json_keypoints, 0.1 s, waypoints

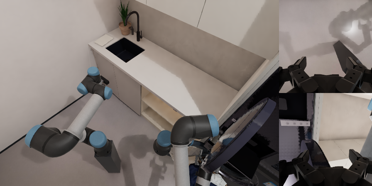R -141 -505 1082, 89 -38 25, 43 89 -15, 85. L 326 255 1067, -2 2 -100, -66 -75 0, 85. Camera -414 -53 2114, 59 -1 -81, -1 -100 0
{"right": {"points": [-247.8, -458.5, 1052.8, -163.5, -551.4, 1090.4, -118.6, -457.8, 1074.3]}, "left": {"points": [327.6, 252.4, 1187.1, 291.0, 215.4, 1066.9, 360.3, 294.1, 1067.3]}}

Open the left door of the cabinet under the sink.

{"right": {"points": [-245.3, -459.5, 1046.2, -159.0, -553.3, 1076.3, -115.1, -459.3, 1060.0]}, "left": {"points": [327.5, 252.5, 1187.0, 291.0, 215.4, 1066.8, 360.3, 294.1, 1067.3]}}
